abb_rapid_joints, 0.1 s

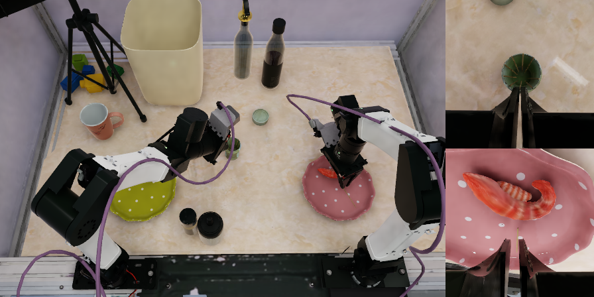R joints 7 95 56 -52 0 -18, 233 -286 38, -3 0 -100, 43 -90 -1, 7. L joints -36 94 44 16 11 7, 325 32 82, 54 -64 -54, -76 -65 1, 0. Camera -159 30 953, 48 1 -88, -1 -100 -1
T_ROB_R: MoveAbsJ [7.0,94.8,55.8,-51.5,0.1,-18.1], vmax, fine, tool0;
T_ROB_R: g_MoveTo 7.5;
T_ROB_L: MoveAbsJ [-36.4,93.5,44.4,15.6,11.0,7.4], vmax, fine, tool0;
T_ROB_L: g_MoveTo 0.0;

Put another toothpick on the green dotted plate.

T_ROB_R: MoveAbsJ [12.5,88.4,60.5,-53.7,-3.3,-16.1], vmax, fine, tool0;
T_ROB_R: g_MoveTo 12.7;
T_ROB_L: MoveAbsJ [-36.5,92.5,44.3,15.6,10.9,7.5], vmax, fine, tool0;
